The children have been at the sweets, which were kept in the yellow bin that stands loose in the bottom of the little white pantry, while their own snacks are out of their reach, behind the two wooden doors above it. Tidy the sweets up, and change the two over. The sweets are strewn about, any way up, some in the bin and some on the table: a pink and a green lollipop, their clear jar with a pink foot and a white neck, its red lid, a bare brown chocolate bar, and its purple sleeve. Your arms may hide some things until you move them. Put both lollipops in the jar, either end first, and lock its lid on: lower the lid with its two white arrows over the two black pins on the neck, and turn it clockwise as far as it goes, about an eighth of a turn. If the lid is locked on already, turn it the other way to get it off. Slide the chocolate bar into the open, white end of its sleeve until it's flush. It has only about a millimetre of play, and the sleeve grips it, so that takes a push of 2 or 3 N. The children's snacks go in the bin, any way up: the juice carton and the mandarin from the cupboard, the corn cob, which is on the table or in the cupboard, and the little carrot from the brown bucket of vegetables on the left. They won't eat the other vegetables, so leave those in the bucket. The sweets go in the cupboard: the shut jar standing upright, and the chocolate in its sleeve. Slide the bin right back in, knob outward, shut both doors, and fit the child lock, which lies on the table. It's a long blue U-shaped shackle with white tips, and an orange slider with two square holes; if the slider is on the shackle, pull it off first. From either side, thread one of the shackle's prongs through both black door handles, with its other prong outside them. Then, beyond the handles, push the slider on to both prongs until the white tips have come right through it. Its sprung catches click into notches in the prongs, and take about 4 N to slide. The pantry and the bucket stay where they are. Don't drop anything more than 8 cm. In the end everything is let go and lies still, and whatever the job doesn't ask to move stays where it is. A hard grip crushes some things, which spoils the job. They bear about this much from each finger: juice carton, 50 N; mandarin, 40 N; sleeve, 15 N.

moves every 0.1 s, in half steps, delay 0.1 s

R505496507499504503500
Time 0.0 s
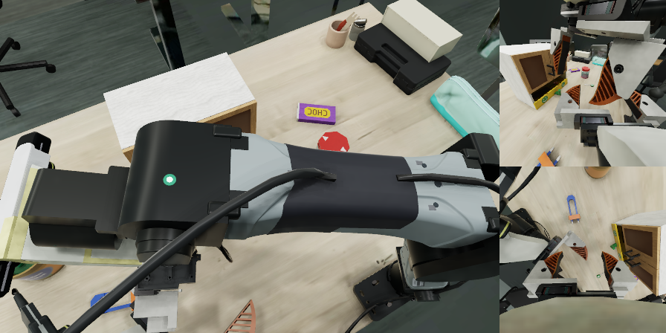C562 R472610274480598500492498600109 L489618266565506576576493435108

R511494513499506503500
R537484531498514507500
R558464553497522514500
R589442576497534520500 L490502512499492503500
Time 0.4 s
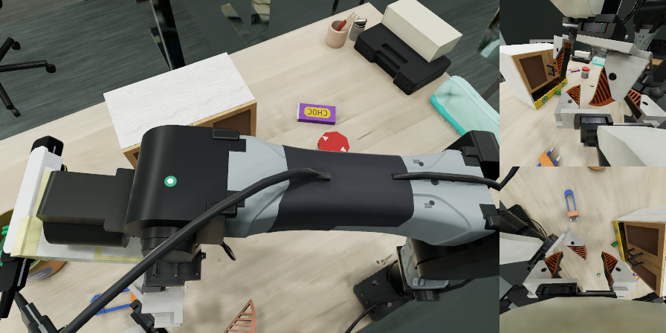C562 R477613278483599501496498600109 L489618266565506576576493435108

R606428587497540527500 L480504526498484505500
R618432591498544529500 L468512546491472510488
R621444592498546530500 L461516561488466513488
R620454590503546531500 L454518572483460517484
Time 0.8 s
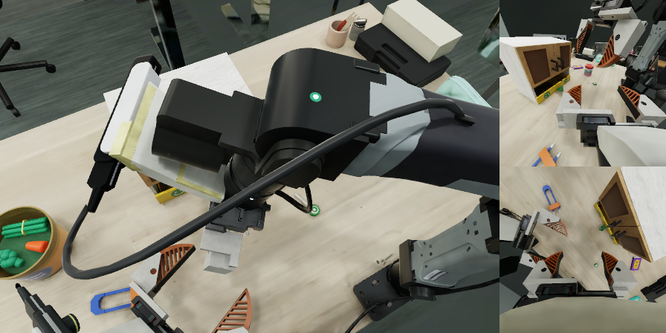C562 R497604295472596507520499598109 L487622271559513580581488442097

R621458586505548532500 L448514581479456518489
R622458583510550535500 L446510586480454520483
R624458583515552535500 L445508588480452522488
R624460578521554535500 L444512593479450525483
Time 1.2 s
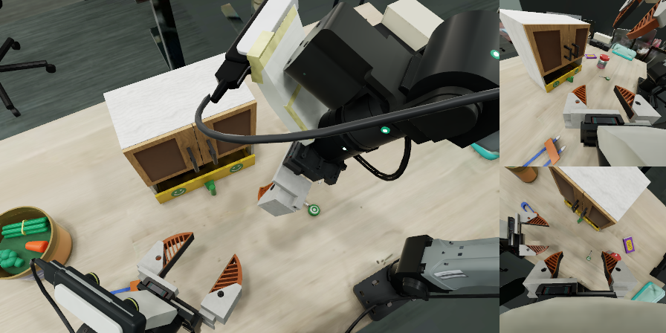C562 R520599311460589523550500587109 L483631282544532584590485459075

R622464577523554534500 L444512597480448526487
R613472565523550528500 L448512604484446527481
R603478556521546522500 L455516606486446526487
R574488533514532514500 L467516603491456522487
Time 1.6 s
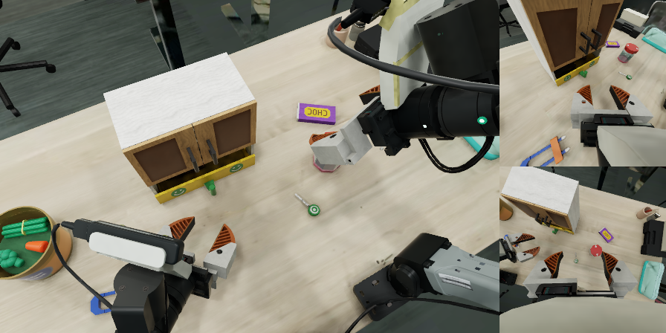C562 R542594324460577549577500564109 L480640296522552582597493479050

R552494519508522510500 L477518600496464518492
R522496507505510507500 L488516585502476512495
R507494502504502505500 L498516571503486508500
R497492497504498505500 L499510549501492504500
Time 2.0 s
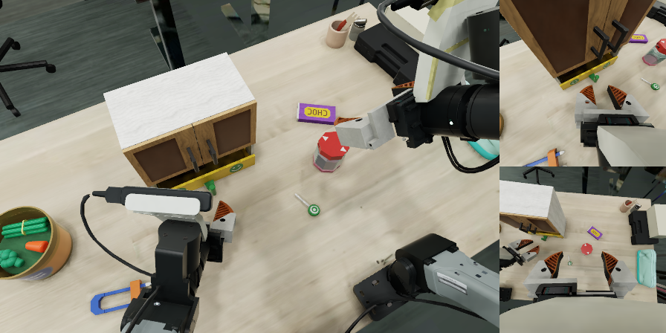C562 R549594326463575555583500555109 L479648307507559580600501491042

R497492499505498502500 L501504538503496501500
R497492499505498502500 L503488531506498500500
R497492499 L504478528508498499500
R499494498 L503472526510498498500
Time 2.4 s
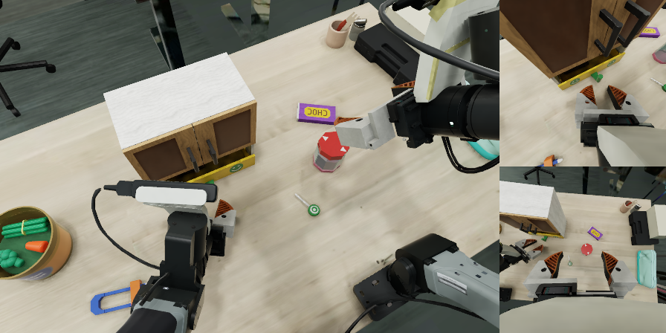C562 R549594326463574556583500556109 L478653309505562578600502492042

R497496499 L503470526510498498500
L503470526510498498500
L503472526510498498500
L503478520508498499500
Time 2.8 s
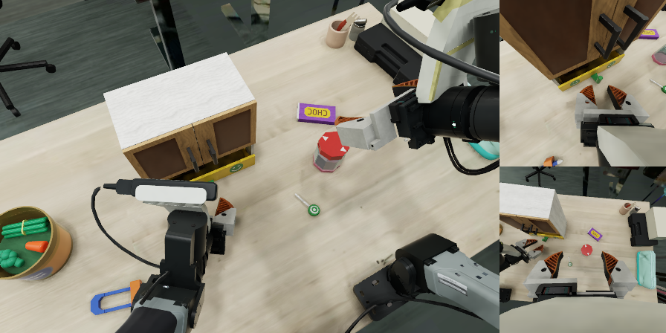C562 R549593326462574556583500556109 L478650311505560580600501492042

L502488510
L501498504
hold
hold
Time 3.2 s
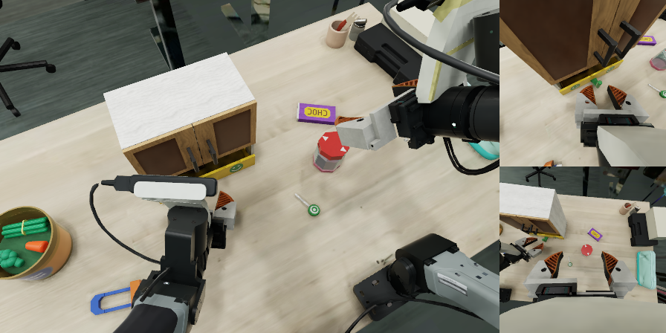C562 R549593326462574556583500556109 L478649312505558581600501493042

hold
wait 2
L502498510
L505500519504502499500
L507508530
